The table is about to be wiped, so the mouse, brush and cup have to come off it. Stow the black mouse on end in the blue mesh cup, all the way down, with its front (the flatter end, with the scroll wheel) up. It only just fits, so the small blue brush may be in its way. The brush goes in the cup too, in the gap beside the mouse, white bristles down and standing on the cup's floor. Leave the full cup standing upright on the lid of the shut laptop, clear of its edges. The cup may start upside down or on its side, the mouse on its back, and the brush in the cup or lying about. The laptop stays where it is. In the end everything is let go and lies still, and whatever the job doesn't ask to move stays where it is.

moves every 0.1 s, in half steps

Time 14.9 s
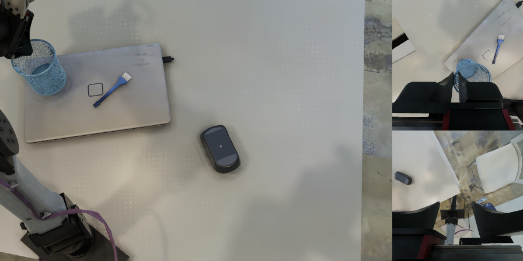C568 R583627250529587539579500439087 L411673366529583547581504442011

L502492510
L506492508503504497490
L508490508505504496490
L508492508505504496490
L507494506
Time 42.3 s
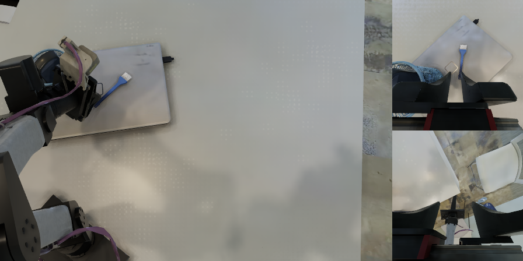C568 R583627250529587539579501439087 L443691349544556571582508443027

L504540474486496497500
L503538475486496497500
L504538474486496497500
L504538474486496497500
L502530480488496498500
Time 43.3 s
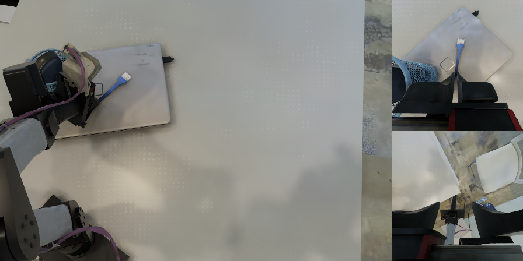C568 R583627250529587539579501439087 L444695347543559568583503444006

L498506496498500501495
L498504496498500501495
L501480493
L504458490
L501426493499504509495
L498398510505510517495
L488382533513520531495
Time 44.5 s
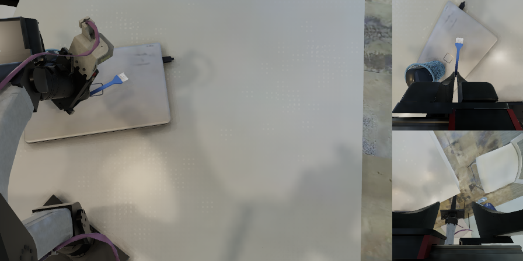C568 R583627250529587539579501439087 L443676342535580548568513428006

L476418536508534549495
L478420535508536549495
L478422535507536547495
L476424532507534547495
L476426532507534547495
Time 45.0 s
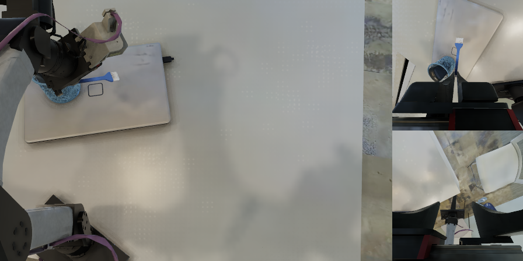C568 R583627250529587539579501439087 L441667344520591536544524414006

L478428529505534548495
L478430529504534546495
L478432529504534546495
L478434529504534546495
L479436526502534545495
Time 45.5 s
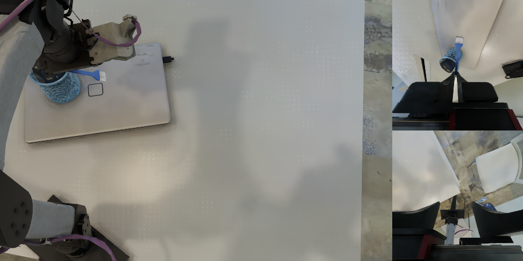C568 R583627250529587539579501439087 L438659345501596527517527405006

L478438525502534545495
L479438526502532545495
L480440524502532545495
L480442524500532546495
L479444522500534546495
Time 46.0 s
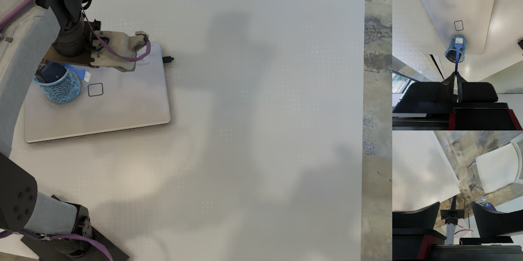C568 R583627250529587539579501439087 L435653347479595522489521403006

L480444524500534546495
L479446522500534546495
L481446521498532546495
L480448519497532545495
L480448519497532545495
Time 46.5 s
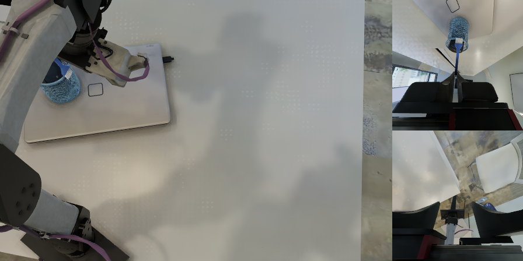C568 R583627250529587539579501439087 L432648349459588524465509407006

L484450518498528538495
L486458513499524533495
L489466509499516522495
L491474504500510515495
L494480502501506508495
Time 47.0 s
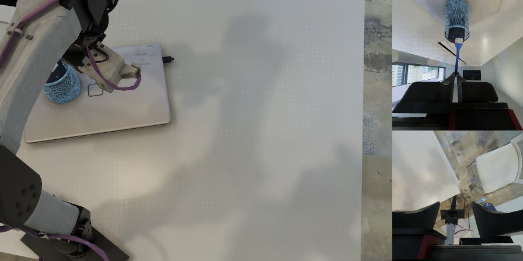C568 R583627250529587539579501439087 L430644351448581527454500411006

L498484501502504506495
L500486500
L500486500
L500488500
L500488500
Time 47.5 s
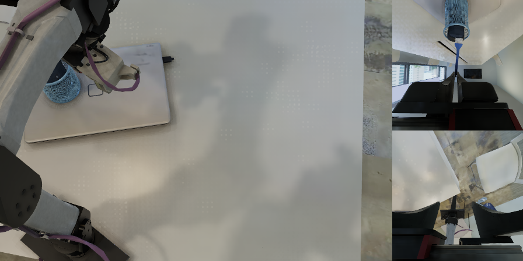C568 R583627250529587539579501439087 L430644351447580527453499412006

L500490500
L501490502
L500490500
L501490502
L500490500
L500492500
L500494500
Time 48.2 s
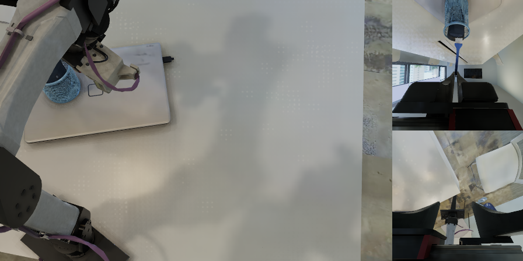C568 R583627250529587539579501439087 L430643351447580528453499412006

L500494500
hold
hold
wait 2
L496510500503500497495
L492520501507500495495
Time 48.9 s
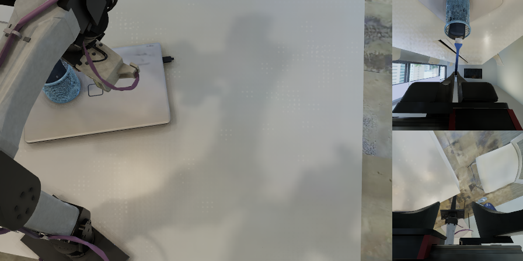C568 R583627250529587539579501439087 L430642352448579531452503412006

L488542498508500494495
L488566492505500496495
L489584489
L493590488494500496495
L497594488492500497495
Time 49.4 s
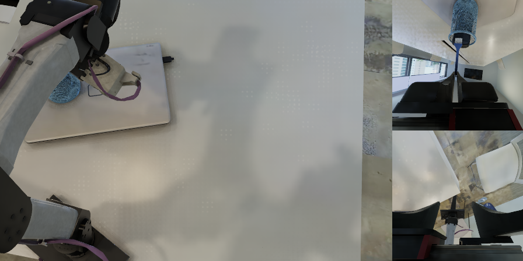C568 R583627250529587539579501439087 L430651353450578538452511413006

L501596487492500497495
L501596487490500498495
L503592486490500498495
L501584487490500498495
L499580487490500498495
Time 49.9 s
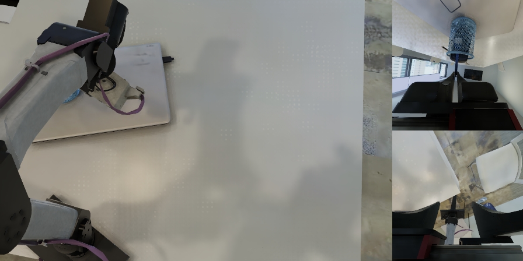C568 R583627250529587539579501439087 L430664353450577539452512413006

L499570487490500498495
L499562487488498498495
L499552487488498498495
L499546487488498498495
L499544487488500498495
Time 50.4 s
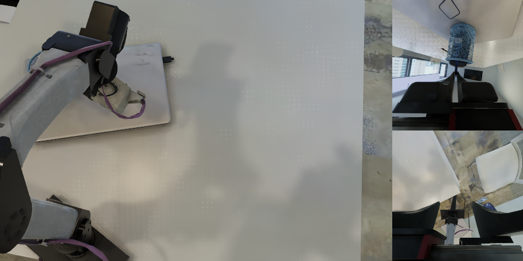C568 R583627250529587539579501439087 L429667353450577539452513413006

L500542489488500498495
L500540489488500498515
L500540489488500498515
L498534490490498498512
L500520494495500498500
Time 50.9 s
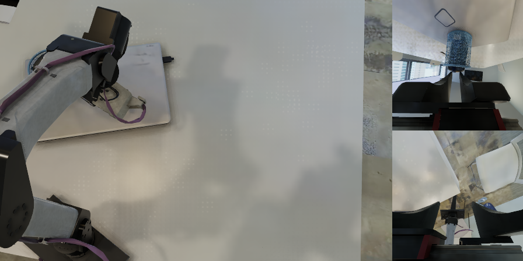C568 R583627250529587539579501439087 L430672351450579536451509413020

L501510497
hold
L500486500
L500472500
L504444498
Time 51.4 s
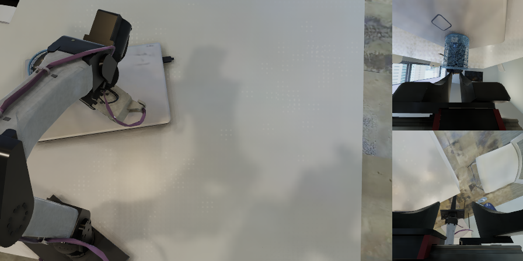C568 R583627250529587539579501439087 L429672349450580532451505413020

L510414504506498500500
L519388505512498497500
L527380502516498496500
L527388497518498497500
L524400496520496496500
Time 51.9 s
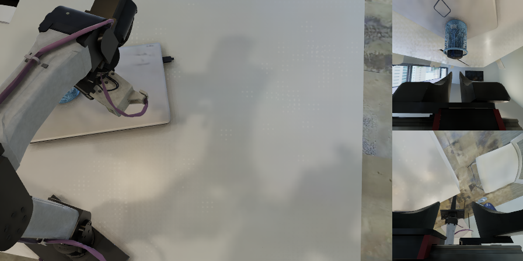C568 R583627250529587539579501439087 L433657348450581530451502413020

L514428498518496497500
L503448503516496497500
L499462503513496499500
L499464503513498501500
L497464503513498501500
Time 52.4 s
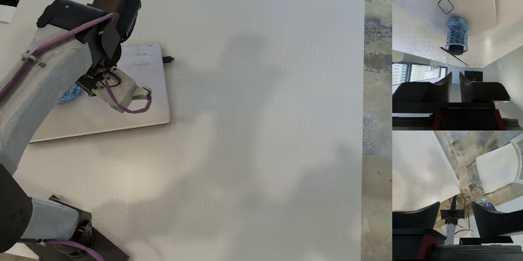C568 R583627250529587539579501439087 L435654347451581531452505413020

L497466503512498502500
L497468503511498500500
L498478501507500501500
L500490500
hold
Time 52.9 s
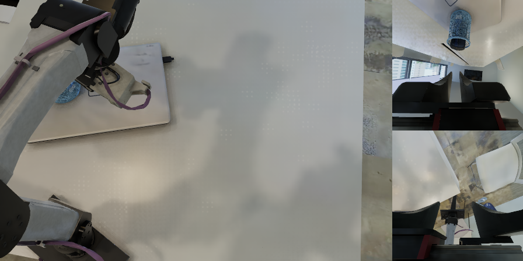C568 R583627250529587539579501439087 L434649348451579535452509413020

hold
hold
hold
hold
hold
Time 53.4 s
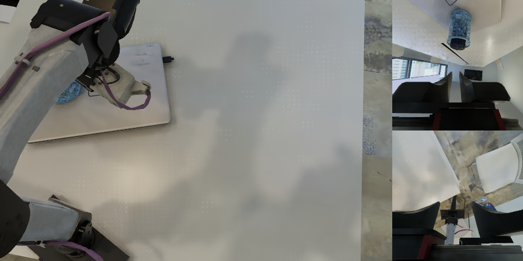C568 R583627250529587539579501439087 L434649348450579535452509413020

hold
hold
hold
hold
hold
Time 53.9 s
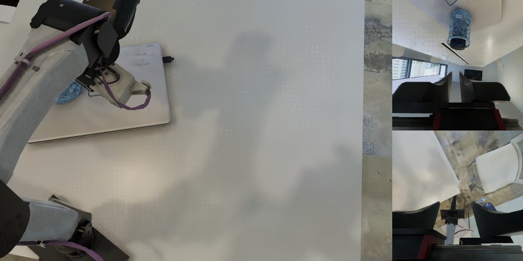C568 R583627250529587539579501439087 L434649348450579536452509413020

hold
hold
hold
hold
hold
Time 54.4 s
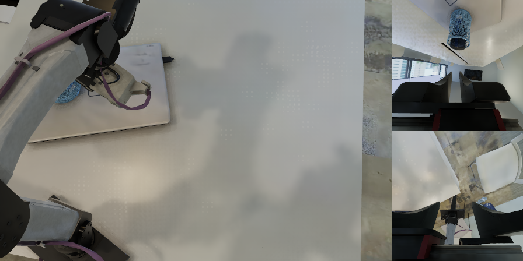C568 R583627250529587539579501439087 L434649348450579536452509413020

done
